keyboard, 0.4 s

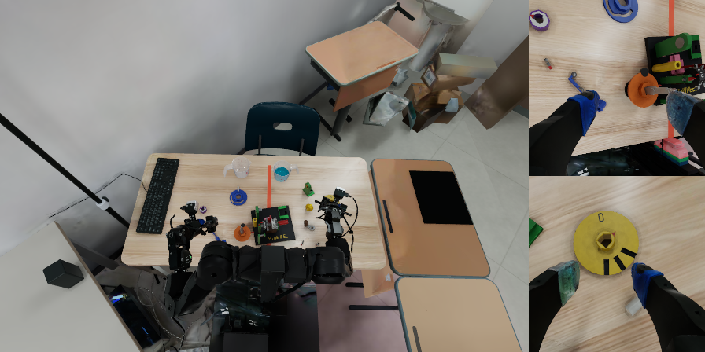R 344 1175 532, 27 75 60, 91 -1 -41, 42. L -201 1057 399, 36 75 56, 91 -41 -3, 55. Camera 1268, 2 87 50, 100 -2 0

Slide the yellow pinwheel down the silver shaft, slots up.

R> d1 f17 w3
